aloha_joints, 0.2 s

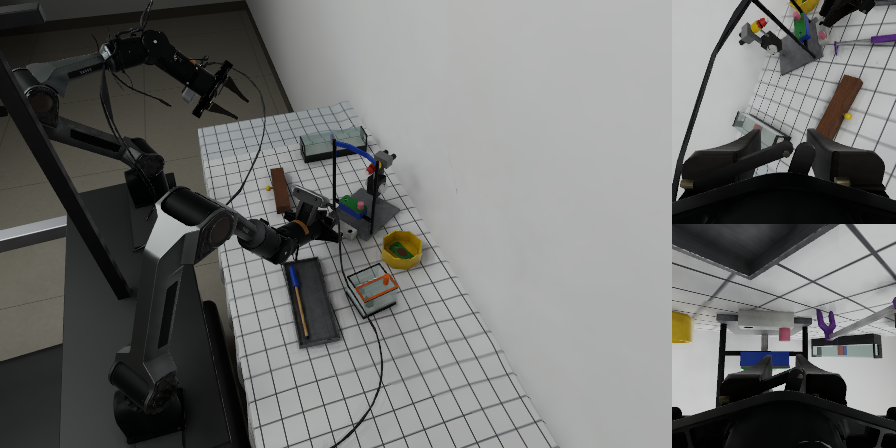R joints 40 118 -56 -2 -35 -1, 399 43 68, 69 60 -41, -66 75 -1, 24. L joints 21 48 -42 -39 55 -71, 245 288 246, 72 -21 -67, -69 -37 -62, 40. Camera 199 -694 836, 20 67 -72, 96 -28 0
[0.374, 0.833, -0.730, -0.688, 0.956, -1.232, 0.40, 0.703, 2.057, -0.973, -0.033, -0.618, -0.026, 0.25]

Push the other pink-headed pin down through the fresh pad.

[0.374, 0.833, -0.730, -0.688, 0.956, -1.232, 0.41, 0.697, 2.097, -1.003, -0.043, -0.626, -0.021, 0.26]
